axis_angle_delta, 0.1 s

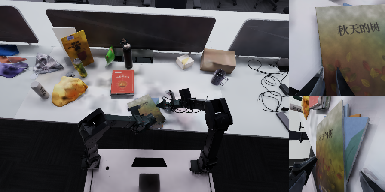R 347 -70 49, 8 86 -50, 28 -50 -82, 88. L 268 77 32, 64 15 -75, 35 -93 11, 22. Camera -166 26 978, 54 1 -84, 3 -100 1

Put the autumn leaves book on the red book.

right position: 0.0 0.0 0.0; rotation: 0.51 -0.65 -0.56 0.1; gripper: 8.8
left position: 0.8 -2.2 -0.4; rotation: -0.62 0.59 -0.52 1.7; gripper: 2.2
